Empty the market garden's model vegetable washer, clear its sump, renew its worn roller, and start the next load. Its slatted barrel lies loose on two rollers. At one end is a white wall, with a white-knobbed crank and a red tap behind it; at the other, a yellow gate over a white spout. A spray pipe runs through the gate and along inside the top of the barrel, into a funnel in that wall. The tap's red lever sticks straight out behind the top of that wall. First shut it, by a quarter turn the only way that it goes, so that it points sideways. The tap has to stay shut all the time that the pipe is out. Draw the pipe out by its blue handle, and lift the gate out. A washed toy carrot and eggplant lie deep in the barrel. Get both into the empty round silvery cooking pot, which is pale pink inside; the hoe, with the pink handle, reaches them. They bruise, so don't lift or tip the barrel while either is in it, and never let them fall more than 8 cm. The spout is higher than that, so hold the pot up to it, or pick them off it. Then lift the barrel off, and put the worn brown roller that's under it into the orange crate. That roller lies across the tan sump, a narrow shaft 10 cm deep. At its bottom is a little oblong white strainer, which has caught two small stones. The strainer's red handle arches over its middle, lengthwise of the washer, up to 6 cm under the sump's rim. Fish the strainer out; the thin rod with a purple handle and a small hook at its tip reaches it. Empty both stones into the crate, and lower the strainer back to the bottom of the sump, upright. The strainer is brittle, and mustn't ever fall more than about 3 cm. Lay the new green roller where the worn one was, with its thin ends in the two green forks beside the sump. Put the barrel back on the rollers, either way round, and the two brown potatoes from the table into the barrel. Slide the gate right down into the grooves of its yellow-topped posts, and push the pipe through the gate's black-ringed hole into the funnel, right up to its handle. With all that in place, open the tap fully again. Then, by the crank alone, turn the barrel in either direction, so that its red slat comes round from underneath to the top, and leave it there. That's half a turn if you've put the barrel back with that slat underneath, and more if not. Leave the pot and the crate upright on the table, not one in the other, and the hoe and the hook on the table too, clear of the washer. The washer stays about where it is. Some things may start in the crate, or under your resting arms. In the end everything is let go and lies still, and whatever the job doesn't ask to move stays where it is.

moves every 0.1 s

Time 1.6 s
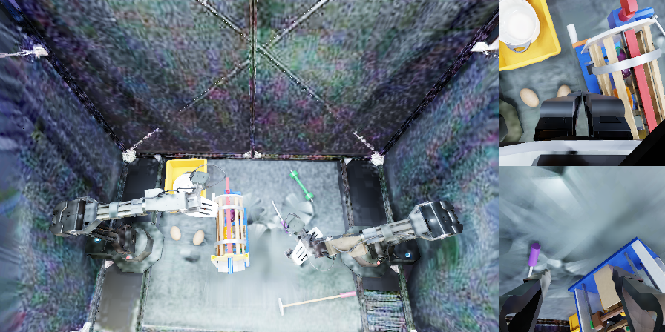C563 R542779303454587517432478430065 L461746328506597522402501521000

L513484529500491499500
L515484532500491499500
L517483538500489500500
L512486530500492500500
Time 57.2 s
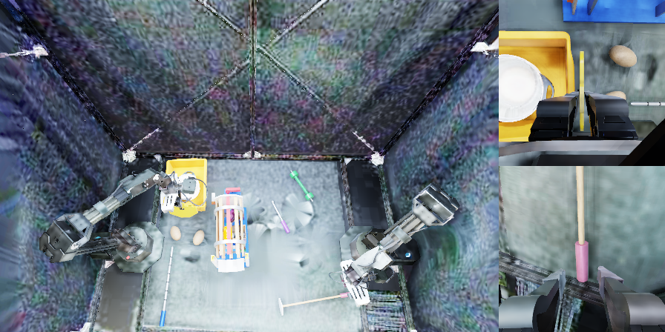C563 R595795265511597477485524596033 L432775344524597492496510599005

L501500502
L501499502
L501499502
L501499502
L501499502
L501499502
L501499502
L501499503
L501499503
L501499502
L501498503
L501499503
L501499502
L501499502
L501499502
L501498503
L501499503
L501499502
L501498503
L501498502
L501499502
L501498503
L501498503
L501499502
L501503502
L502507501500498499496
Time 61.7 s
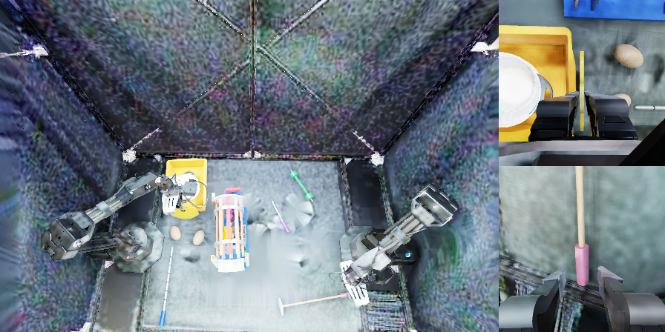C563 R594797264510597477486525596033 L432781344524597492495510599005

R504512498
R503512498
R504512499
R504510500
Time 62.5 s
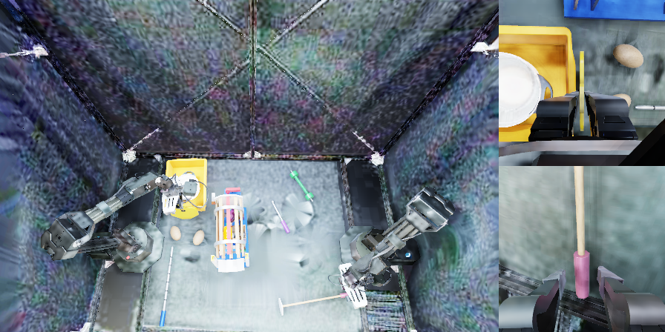C563 R595803263510597477486525596033 L432781344524597492495510599005

R503506500
R503503500
R503502502
R503502502
R503502501
R503502501
R503502502
R503502502
R503502502
R503502502
R502501501
R502501501
R502501501
R502501501
R503502502
R502501501
R502501501
R502501501
R502501501
R502501501
R502501501
R502501501
R502501501
R502501501
R502501501
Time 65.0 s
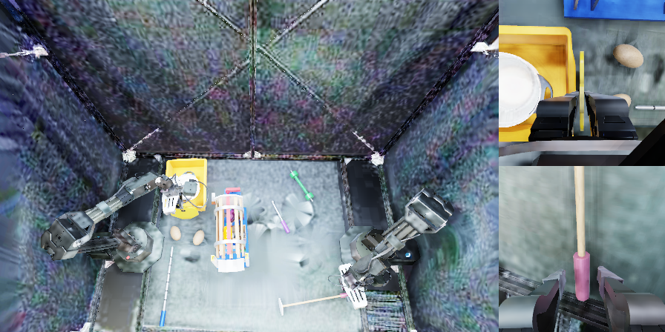C563 R595804263510597477485525596033 L432781344524597492495510599005

R503503501501500500468
R503504501501500500468
R503505501501500500481
R504505502501500499484
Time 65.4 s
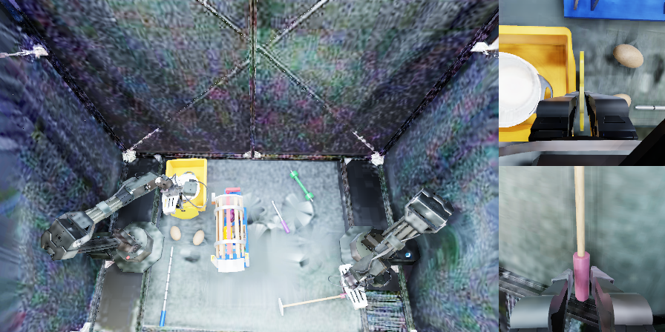C563 R595804262510597477485525596017 L432781344524597492495510599005

R504505501500499499484
R504505502501500499484
R504505503
R504504503
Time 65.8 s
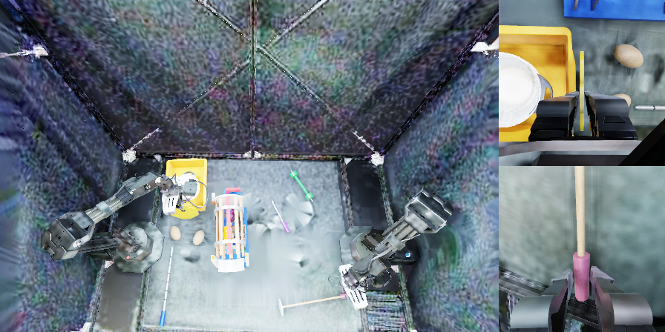C563 R595804262510597476485525596017 L432781344524597492495510599005

R504505503
R503504503
R504505503
R504505503
R504505503501500499514
R504505503501500499506
R503504503
R502501501
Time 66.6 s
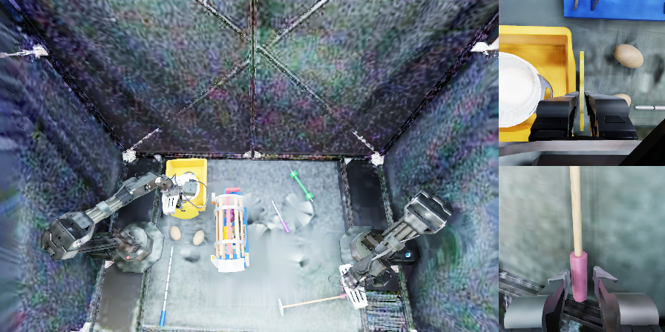C563 R596805263510597477485525596023 L432781344524597492495510599005

R502501501
R503502502
R502501501
R502501501
R502501501 L502500501
R502501501
R502501501
R502501501 L501500501
R502501502
R502501501
R502501501
R502501501
R502501501
R502501501
R502501501
R502501501
R502501501
R502501501
R502501501
R502501501
R502501501
R502501501
R502501501
R502501501
R502501501
R502501501
R502501501
R502501501
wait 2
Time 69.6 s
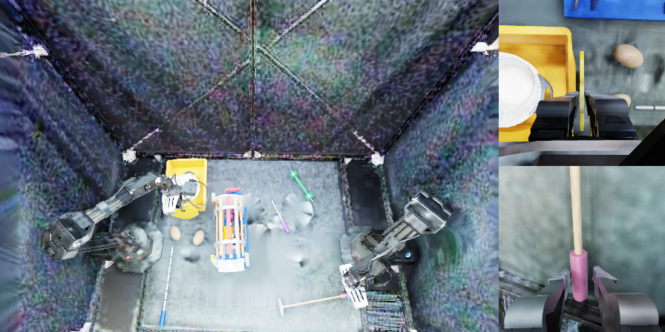C563 R596805263511597477485524596023 L432781344524597492495510599005

L502500501
hold
R499500500500500500477
R499500500500500500477
R499500500500500500484
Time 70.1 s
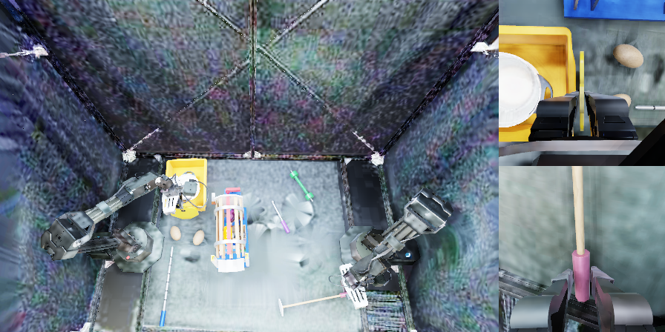C563 R596805263511597477485524596017 L432781344524597492495510599005

R500500500500500500484
R499500500500500500484
hold
hold
hold
L501500502
L502500502
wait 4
R499488503 L501501501500499499522
R499477506 L501500501500499499522
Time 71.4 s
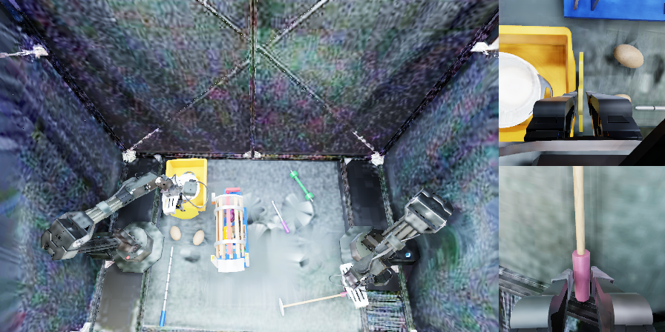C563 R597804264512597478484524596017 L432781344524597492494510599017

R493465504500503500490 L501500501500499499516
R487460500501505500490 L502499501
R488469498501504500490 L501499502
R477467488501508499490 L501486503
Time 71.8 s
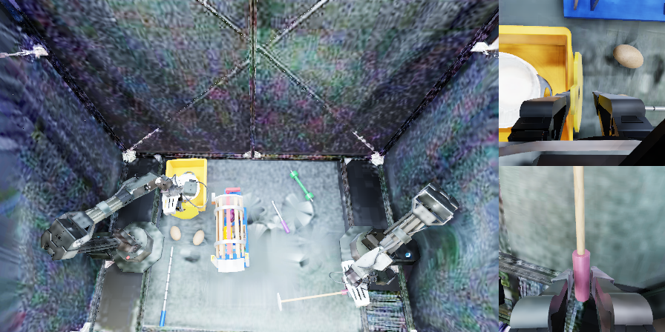C563 R594793264512597479490523597017 L432781344524597491494510599025

R465462478502513499490 L501473505
R461462475502515499490 L502469509502498499500
R464467477502514500490 L503472512503496500500
R466470479501513501490 L504475512503495500500
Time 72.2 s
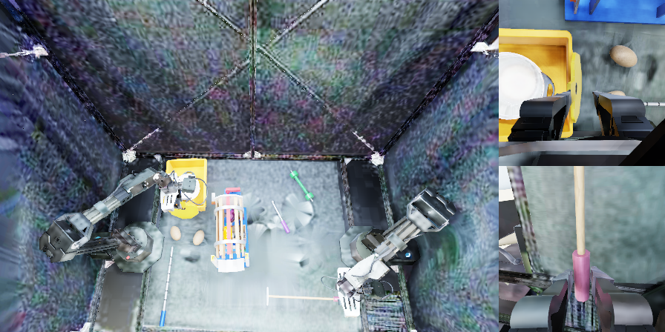C563 R583782257511597480508519598017 L432774345523597492493510599025

R476478485501509502490 L504480510502496499500
R475479486500509502490 L507487511504493500500
R471475484500511502490 L509491514505489501500
R467472481500513501490 L511493516506487502500
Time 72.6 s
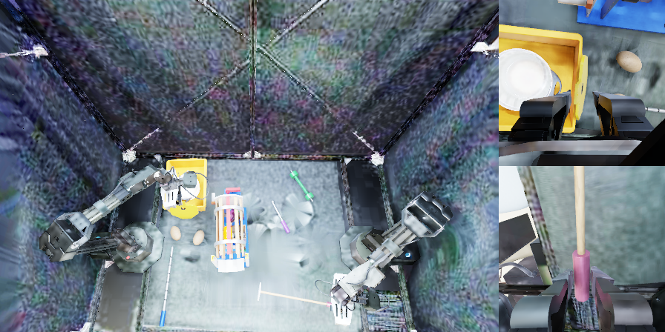C563 R574776252508598481520517596017 L432771348521598497483507598025

R476478486500509502490 L509494513504491501500
R475478486499510502490 L509496514504491501500
R470475484499512502490 L510498516505489501500
R466472481499514502490 L512498517506487502500
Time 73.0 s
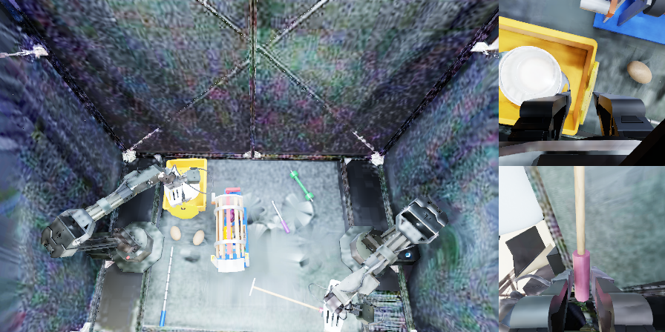C563 R566770247506598481533516593017 L434771351517598503470502595025

R475478486499510502490 L510497512505491501500
R475478486499510502490 L509499512505491501500
R471475484499512502490 L509501514506489501500
R466471481499513503490 L510502515506487502500
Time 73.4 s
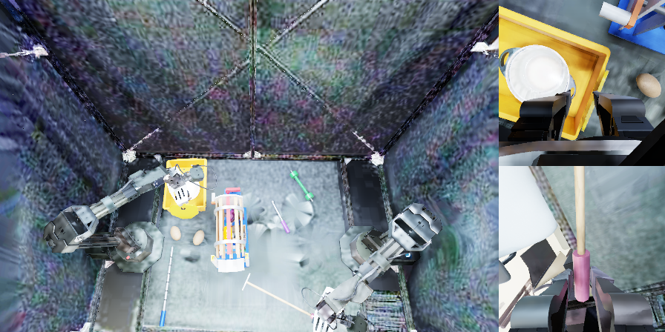C563 R557764242504598481546515587017 L436773354513599510458496591025

R474476486499509503490 L509499512505491501500
R474476487498510503490 L508502512505491501500
R470473484498513503490 L509504513506489501500
R466470482498515503490 L510506514507487502500
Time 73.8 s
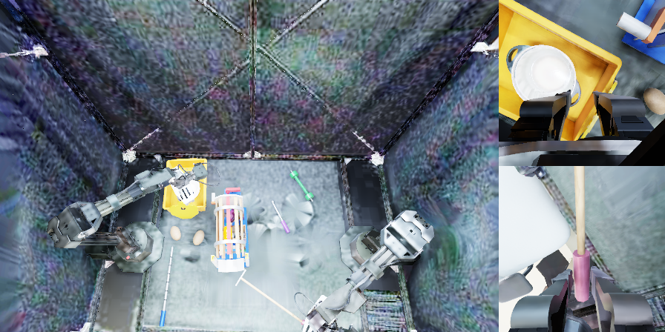C563 R548759237501598481558515580017 L438776356507598516447491584025

R476476488498510503490 L508503511505492501500
R475476488497510503490 L507506511505492501500
R471474486497513503490 L507510513506489501500
R469472485497514503490 L507513513506489502500
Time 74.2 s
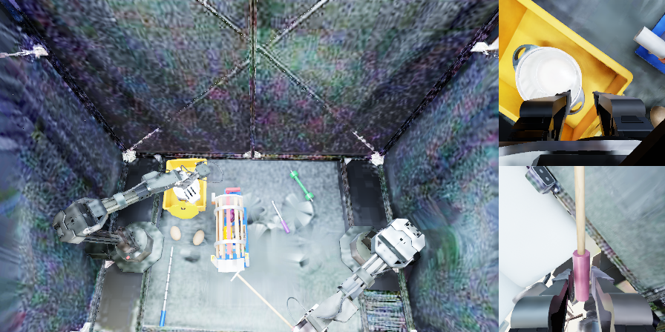C563 R539754232498598481569516571017 L439780359502598521437485577025

R468472485496515503490 L505517509504494501500
R465470485496517504490 L502520507503497500500
R472473488496514504490 L500516505
R471476489495515504490 L500508503
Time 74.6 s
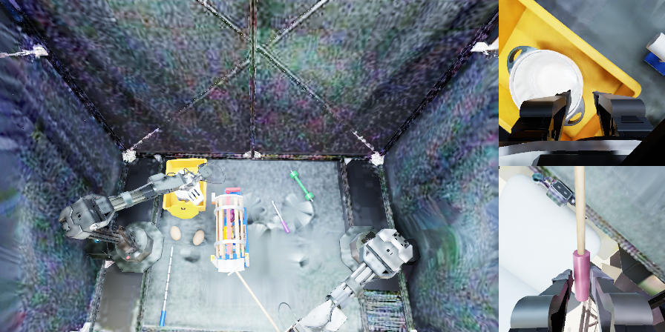C563 R529750227494598480580517557017 L440786360500597524436482574025

R466476488494518504490 L500502503
R464485492495517504490 L500499503
R469494496496513504490 L500499503
R480494499496508504490 L500498503
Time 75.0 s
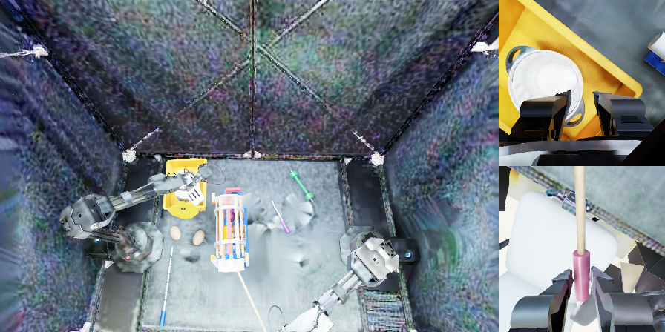C563 R519751225490597479589518541017 L440787360500597524436482574025

R485495501497505504490 L501498503
R487495501497503505490 L500499503
R488496501497503504490 L500499503
R492494501497503504490 L500498503
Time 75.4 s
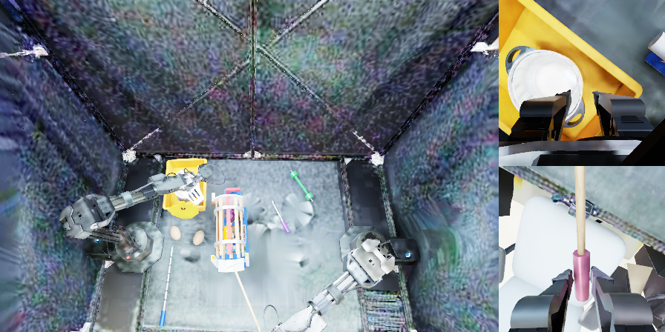C563 R515754225488597478590520538017 L440787360500597524436482574025

R494495503498502503490 L500498503
R495494502498502503490 L500498503
R495493502498502503490 L500498503
R496492502498502503490 L500498503
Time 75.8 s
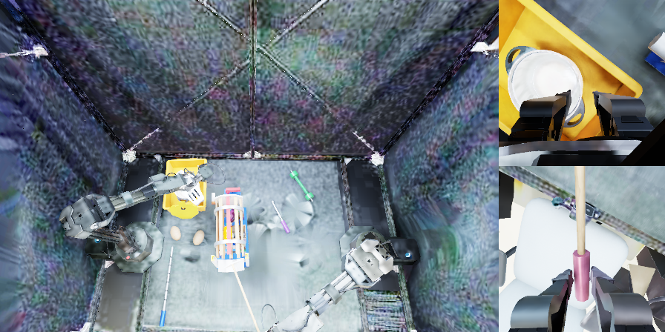C563 R513757225487597478591520537017 L440787360500597524436482574025

R495492502498502503490 L500498503
R496491502498501503490 L500498503
R496492502499501503490 L500498503
R497490502498501503490 L500498502
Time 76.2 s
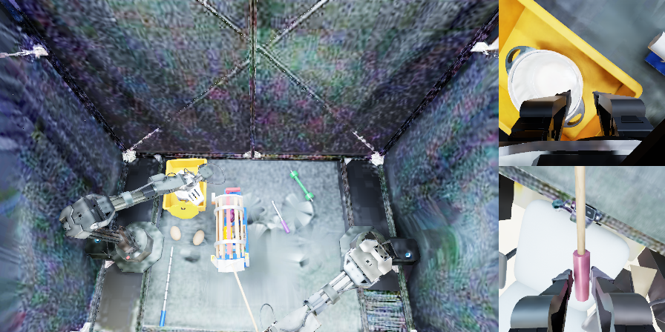C563 R512759226487597478591520536017 L440787360500597524436482574025

R498489501498501503490 L501498503
R498486501498501503490 L501498503
R499486501498501503490 L501498502
R499486500498501503490 L501498502
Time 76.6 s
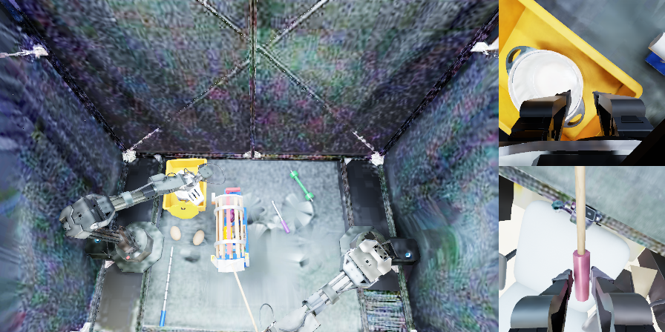C563 R512760226487597479591520536017 L440787360500597524435482574025

R499485501498501503490 L500498503
R499485501498501503490 L500498502
R499486501498501503490 L500498502
R499485501498501503490 L500498502
R499485501498501503490 L501498502
R499486501498501503490 L501498502
R499485501498501503490 L501498502
R499485500498501503490 L500498502
R499486501498501503490 L500498502
R499485501498501503490 L500498502
R500485500498501503490 L500499502
R499485501498501503490 L500498502
R499485501498501503490 L500498502
R500485500498501503490 L500498502
R500485500498501503490
R499485501498501503490 L500498502
R499485501498501503490
R499485501498501503490 L500498502
R499485501498501503490 L500498502
R500485500498500503490 L501498501
R500485500498500503490 L500498502
R491484507498503505490 L500498502
R484483513498506506490
R478484524499508506490 L500498502
R476484531500509506490
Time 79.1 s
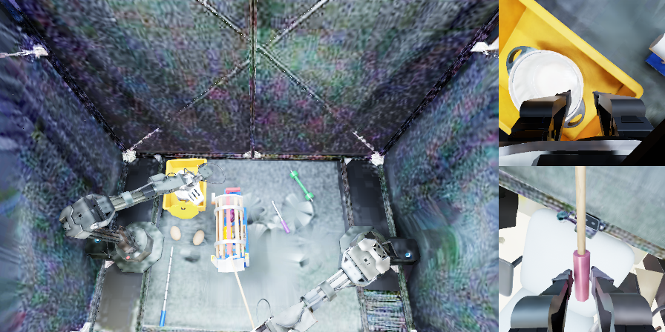C563 R508760231484597480592522531017 L440787361500597524435482574025

R476484536499509505490
R476483537498510505490
R478483538498509504490
R480484539499508504490
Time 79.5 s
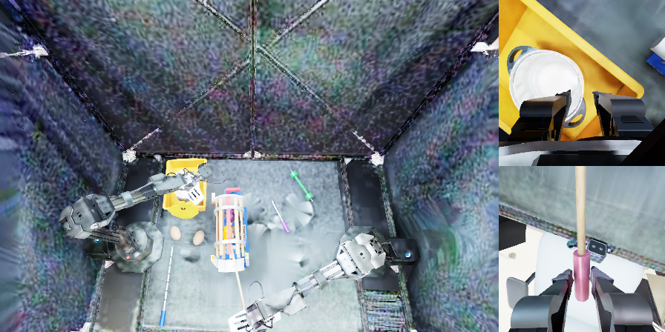C563 R500760243481597483595523521017 L440787361500597524435482574025

R482483539499507504490
R483483539499506504490
R485483540499506503490
R486483540498506503490
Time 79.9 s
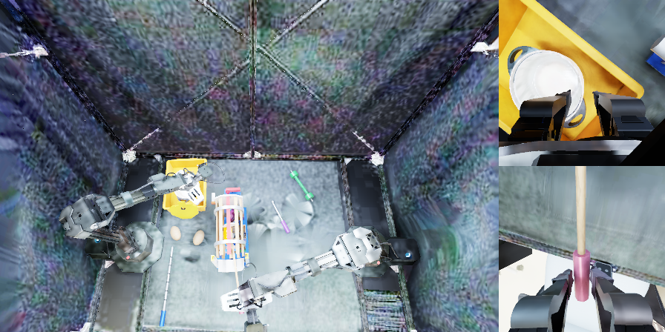C563 R494760257480597485597522514017 L440787361501597524435482574025

R488484537498504504490
R489483532498503504490
R493483524499503504490
R495483518499502504490
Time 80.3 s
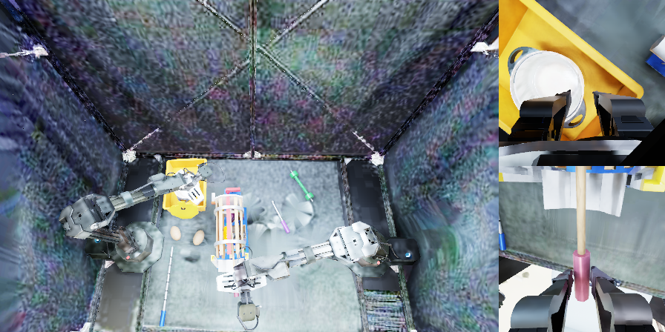C563 R491760268479597485597522509017 L440786361501597524435482574025

R496482515499501504490
R496482514499501504490
R497482513499501504490
R497482510499501505490
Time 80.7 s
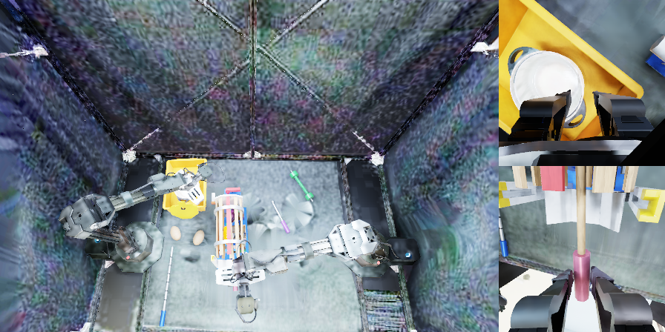C563 R490760273479597485597522508017 L440786361501597525435482574025

R497482508499500505490
R498482508499500504490
R499482508499501504490
R498482508499501504490
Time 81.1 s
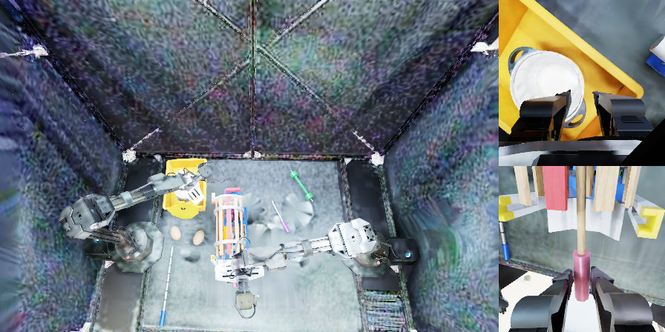C563 R489760276479597485597522508017 L440786361501597525435482574025

R499482506499500504490
R499482502499500504490
R499482501499500504490
R499482500499500505490
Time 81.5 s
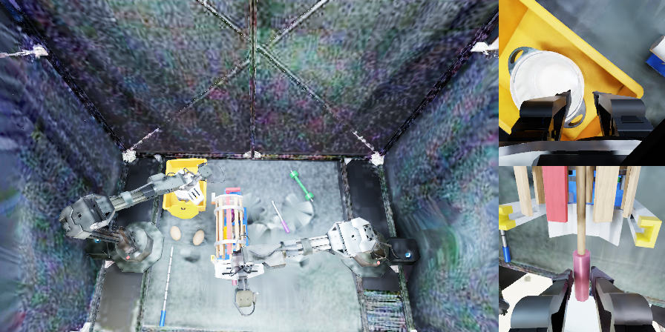C563 R489760277480597485597522508017 L440786361501597525435482574025

R499482500499500505490
R499481499499500505490
R500482500499500504490
R500481500499500504490
R500481499499500504490
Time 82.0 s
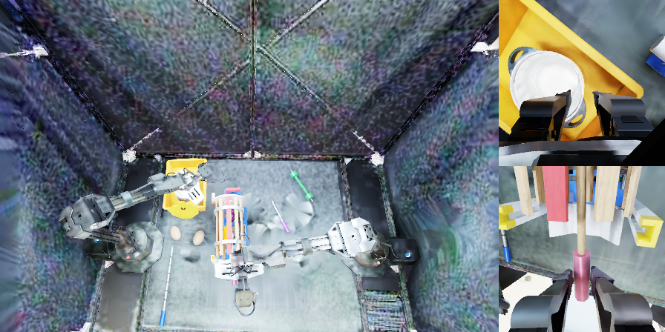C563 R489760277479597485597522508017 L440786361501597525435482574025

R499481500499500504490
R499481499499500505490
R499482499499500505490
R499481500500500505490
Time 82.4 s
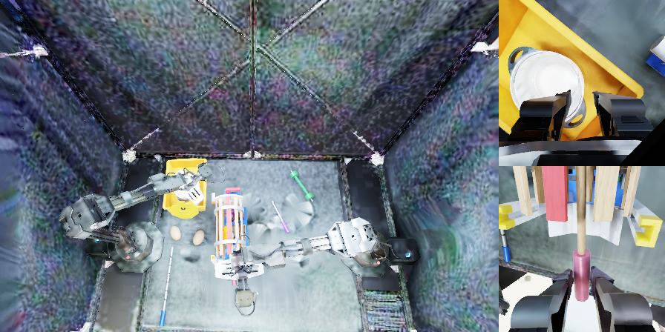C563 R489760277480597485597522508017 L440786361501597525435482574025

R499481500499500505490
R499481500499500504490
R500482500500500504490
R500482500499500504490
R499482500499500505490
